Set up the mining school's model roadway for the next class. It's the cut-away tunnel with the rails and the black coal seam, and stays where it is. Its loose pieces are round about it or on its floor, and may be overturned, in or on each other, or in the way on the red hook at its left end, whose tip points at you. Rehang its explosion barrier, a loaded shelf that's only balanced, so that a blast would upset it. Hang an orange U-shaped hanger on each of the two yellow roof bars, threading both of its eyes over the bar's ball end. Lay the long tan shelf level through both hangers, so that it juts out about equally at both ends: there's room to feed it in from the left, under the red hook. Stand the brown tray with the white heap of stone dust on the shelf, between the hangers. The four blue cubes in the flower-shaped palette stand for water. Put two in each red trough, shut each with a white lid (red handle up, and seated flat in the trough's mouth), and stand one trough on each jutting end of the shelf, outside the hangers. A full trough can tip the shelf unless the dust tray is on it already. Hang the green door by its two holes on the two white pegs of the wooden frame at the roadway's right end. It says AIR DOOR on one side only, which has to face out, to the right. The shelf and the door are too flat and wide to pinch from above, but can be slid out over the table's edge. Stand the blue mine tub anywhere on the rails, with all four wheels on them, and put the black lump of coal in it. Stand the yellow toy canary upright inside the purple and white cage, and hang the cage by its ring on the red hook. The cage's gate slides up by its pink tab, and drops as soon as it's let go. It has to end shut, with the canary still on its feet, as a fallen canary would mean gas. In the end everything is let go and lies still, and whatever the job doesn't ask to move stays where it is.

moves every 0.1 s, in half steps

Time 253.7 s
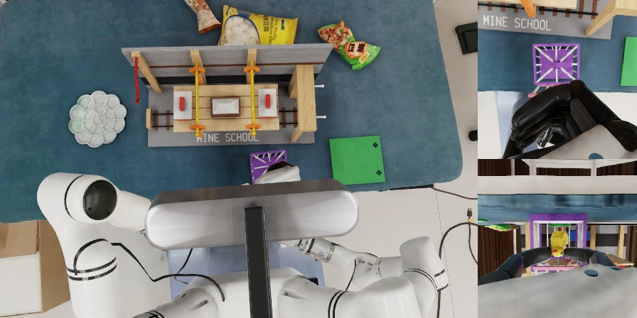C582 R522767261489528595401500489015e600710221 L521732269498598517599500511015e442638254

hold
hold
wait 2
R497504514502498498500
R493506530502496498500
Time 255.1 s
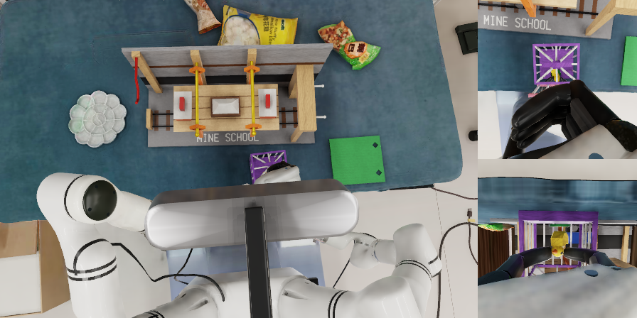C582 R521768273488527595401501487015e597710228 L521732269498598517599500511015e442637254

R497500508
R497502508
R497506510
R497506512
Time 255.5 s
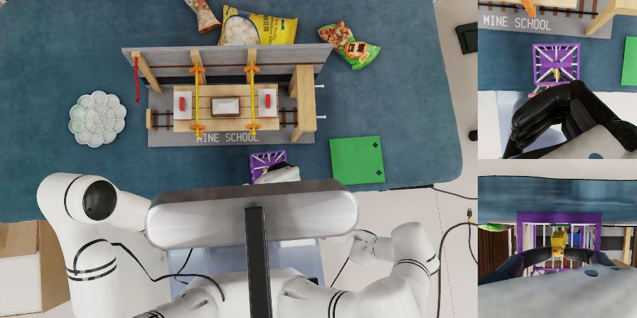C582 R521769275488527595401501487015e596711229 L521732269498598517599500511015e442637254

R497502506
hold
hold
hold
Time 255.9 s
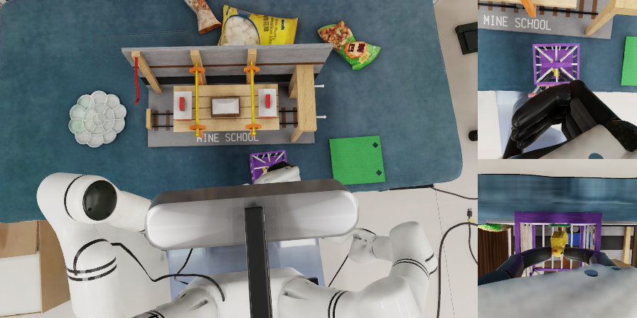C582 R520769276488527596401501487015e595711229 L521732269498598517599500511015e442637254

R500502500500500500516
R500502500500500500516
R500502498500500500506
R498498498
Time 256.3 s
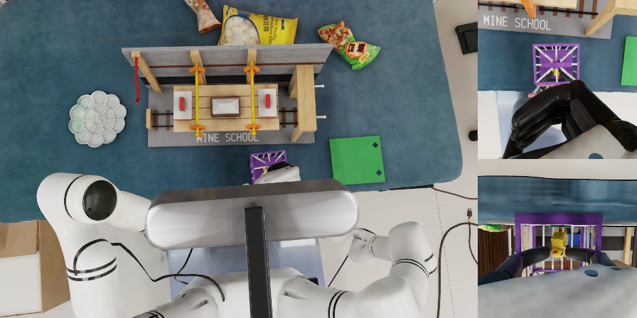C582 R520769276488527596401501487019e595711229 L521732269498598517599500511015e442637254

hold
hold
R503496484
R505490470
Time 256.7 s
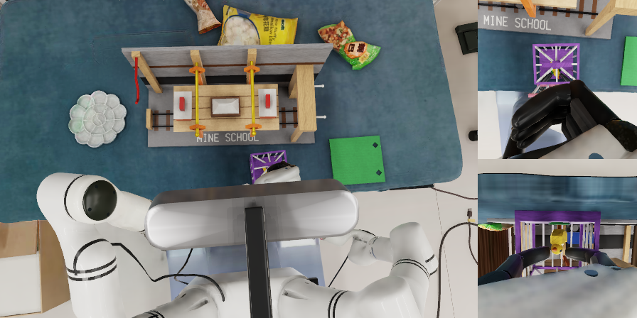C582 R520768274488526596401500487019e596711228 L521732269498598517599500511015e442637254

R506488452
R509486443
R509490449
R508492459
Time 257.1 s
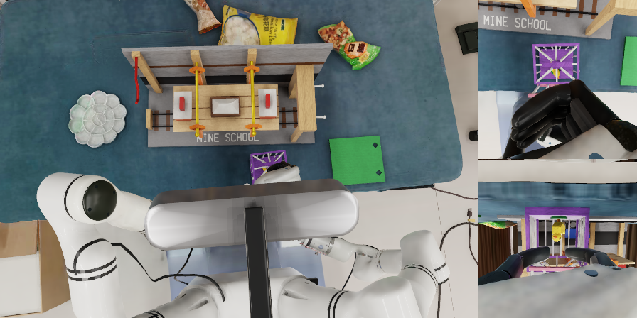C582 R522765264488526596401500487019e600709224 L521732269498598517599500511015e442637254

R505494472
R502496480
R501498490
R501500494
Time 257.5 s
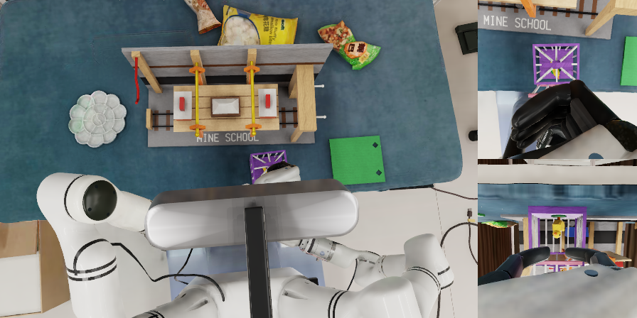C582 R522764261488527596401500487019e602709223 L521732269498598517599500511015e442638254

hold
hold
L500530500
L500558500
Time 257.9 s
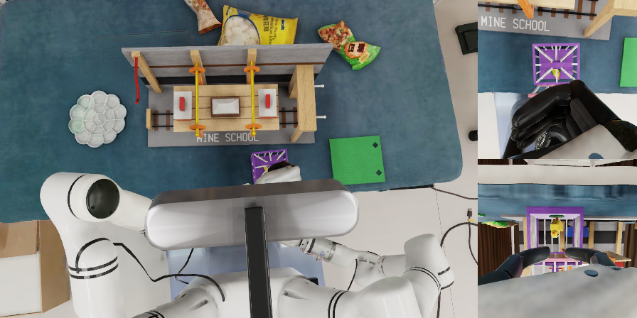C582 R522764261488527596401500487019e602709222 L522735270499598518599499511015e442640254

L496554496
L496546496
L498544498
L496542496
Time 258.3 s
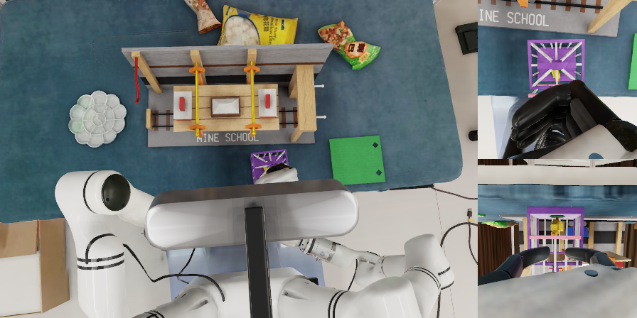C582 R522764261488527596401500487019e602709222 L522744269499598518599499511015e444649256

L496534496
L496526496
L496524496
L496522498
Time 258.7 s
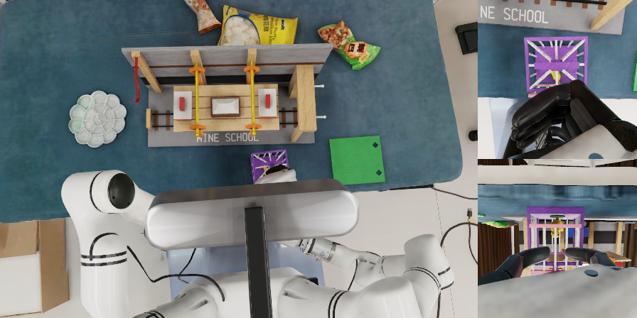C582 R522764261488527596401500487019e602709222 L522748269499598518599499511015e444654257

L496520498
L496520498
L496520498
L496518498
